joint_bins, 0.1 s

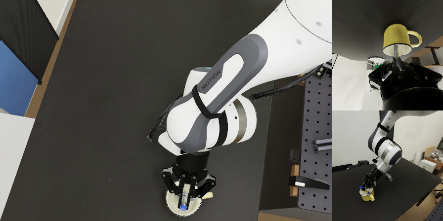R joints -8 32 34 -127 79 149 -144, 472 344 114, 0 76 -65, -100 0 0, 16. Camera 511 386 989, 5 -30 -95, -99 -17 0

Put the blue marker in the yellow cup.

128 128 128 128 128 128 129 16
